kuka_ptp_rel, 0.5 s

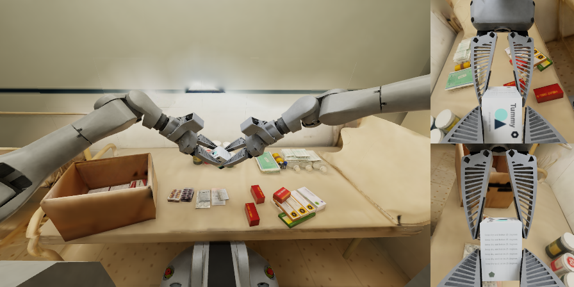R joints 34 -57 -133 -106 55 -1 30, 312 -23 256, 26 71 -66, 93 0 37, 58. L joints 37 53 38 -113 -19 33 -63, 304 17 271, 26 -71 -66, -93 0 -36, 61. Base. Camera -243 23 604, 89 0 -45, 0 -100 0

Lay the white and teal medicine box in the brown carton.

R: PTP_REL {A1 -0.01, A2 0.00, A3 0.00, A4 0.00, A5 0.02, A6 0.02, A7 0.06}
R: GRIP(55.3)
L: PTP_REL {A1 -0.40, A2 -0.11, A3 0.25, A4 -0.01, A5 0.39, A6 0.37, A7 -0.14}
L: GRIP(54.0)
